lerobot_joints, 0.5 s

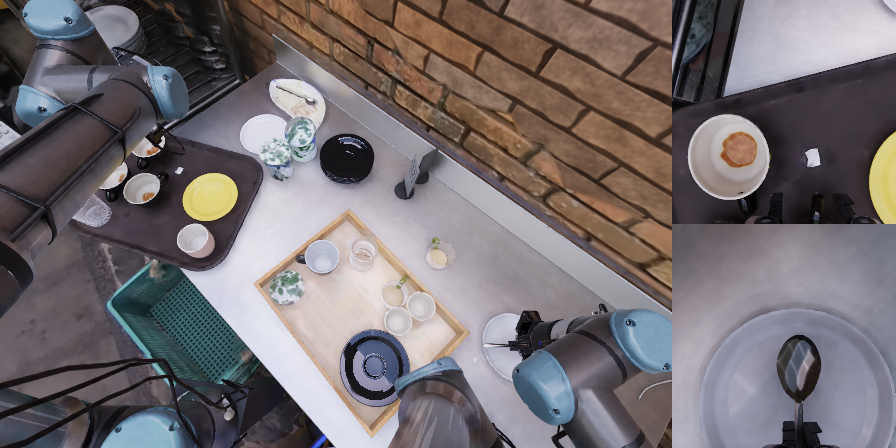R joints 33 -116 152 -127 -90 -154, 240 -383 48, 1 -1 -100, -99 -12 -1, 7. L joints 98 -72 95 -119 -83 -149, 590 507 162, 8 13 -99, -38 -91 -15, 34. Camera 165 3 766, 39 5 -92, 13 -99 0
{"right_j1.pos": 33.4, "right_j2.pos": -115.8, "right_j3.pos": 152.2, "right_j4.pos": -126.8, "right_j5.pos": -89.7, "right_j6.pos": -154.0, "right_grip.pos": 9, "left_j1.pos": 97.8, "left_j2.pos": -72.0, "left_j3.pos": 95.2, "left_j4.pos": -118.6, "left_j5.pos": -82.8, "left_j6.pos": -149.0, "left_grip.pos": 38}

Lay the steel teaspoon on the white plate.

{"right_j1.pos": 33.2, "right_j2.pos": -115.3, "right_j3.pos": 152.1, "right_j4.pos": -126.8, "right_j5.pos": -89.8, "right_j6.pos": -153.6, "right_grip.pos": 0, "left_j1.pos": 97.0, "left_j2.pos": -72.5, "left_j3.pos": 95.8, "left_j4.pos": -118.3, "left_j5.pos": -83.9, "left_j6.pos": -149.4, "left_grip.pos": 38}
